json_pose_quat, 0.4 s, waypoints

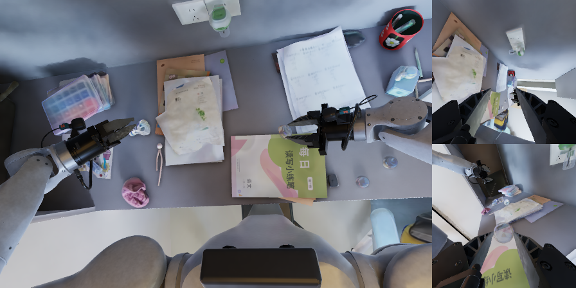R 276 -89 169, 9 93 -36, 90 -23 -36, 37. L 310 315 276, 47 -79 -40, 11 -40 91, 47. Camera 152 -14 876, 15 18 -97, -6 -98 -19
{"right": {"position": [0.276, -0.089, 0.169], "rotation": [0.455, -0.709, -0.422, -0.337], "gripper": 0.037}, "left": {"position": [0.310, 0.315, 0.276], "rotation": [0.520, 0.818, 0.175, 0.173], "gripper": 0.047}}

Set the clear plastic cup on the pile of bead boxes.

{"right": {"position": [0.291, 0.040, 0.230], "rotation": [0.613, -0.592, -0.370, -0.370], "gripper": 0.035}, "left": {"position": [0.288, 0.246, 0.261], "rotation": [0.648, 0.691, 0.307, 0.095]}}
